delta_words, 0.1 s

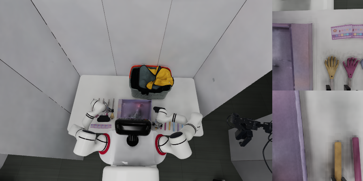R 185 1274 304, 0 100 0, 99 0 -16, 11. L -220 1209 419, 11 97 20, -99 10 3, 29. Camera 1292, 0 89 46, 100 0 0

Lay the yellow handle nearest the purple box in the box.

R left 1 up 38 away 2 ccw 1 close 11 L right 0 tipaway 0 open 1
